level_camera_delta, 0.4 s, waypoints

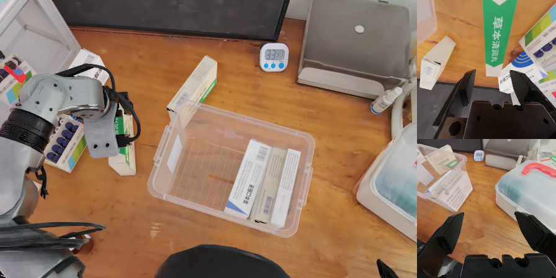R 306 533 -10, -19 59 78, 98 8 17, 82. L -191 594 267, -5 96 29, -99 -2 -11, 57. Camera 722, 0 94 33, 100 0 0

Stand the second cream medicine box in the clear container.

R500500500 L495504504497498498501
